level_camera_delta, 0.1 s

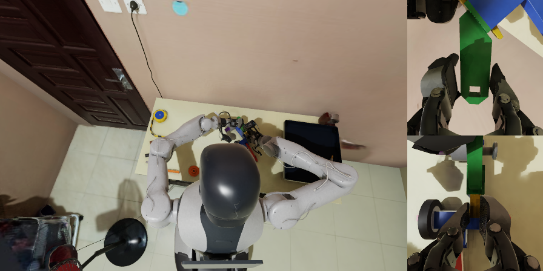R 271 1130 420, -40 73 56, 83 2 56, 11. L 222 1094 488, 93 33 16, -36 77 53, 37. Camera 1227, -1 94 34, 100 1 0

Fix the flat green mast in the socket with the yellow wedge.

R497500504500500500489 L502501497500501500463
